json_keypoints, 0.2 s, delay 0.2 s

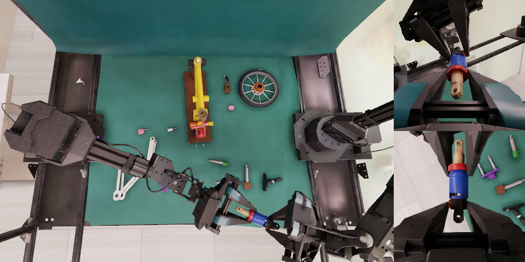R -274 -180 226, -3 53 -85, 88 -38 -27, 25. L -249 -126 224, -41 -91 -2, -89 41 -20, 27. Camera -150 25 793, 22 -2 -97, 0 -100 2
{"right": {"points": [-270.5, -243.4, 328.0, -293.6, -171.1, 232.3, -253.6, -188.4, 220.3]}, "left": {"points": [-199.5, -16.5, 226.2, -269.9, -116.3, 219.6, -227.6, -135.5, 229.0]}}

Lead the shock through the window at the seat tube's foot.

{"right": {"points": [-270.4, -243.5, 327.9, -299.1, -168.6, 234.1, -248.0, -190.8, 218.6]}, "left": {"points": [-199.5, -16.4, 226.5, -257.7, -121.8, 222.3, -239.8, -129.9, 226.2]}}
